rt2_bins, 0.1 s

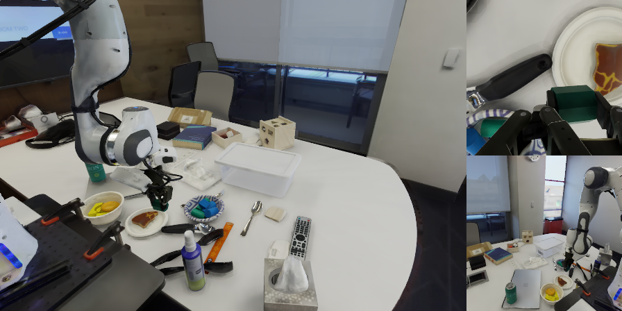R 396 -40 95, 2 1 -100, -5 100 0, 44. Camera -45 -646 659, 73 49 -48, 54 -84 -3

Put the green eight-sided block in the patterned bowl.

0 133 126 129 128 128 113 170
